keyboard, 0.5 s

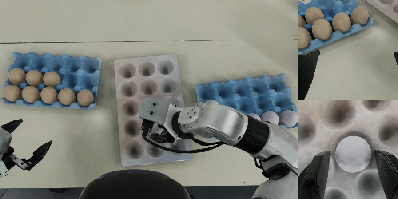R 16 679 182, -50 85 15, 32 2 95, 47. L -255 624 151, 49 47 73, 83 -1 -55, 81. Camera 725, 0 94 35, 100 0 0

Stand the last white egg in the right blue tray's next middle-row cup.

R> a1 r1 s1 x21
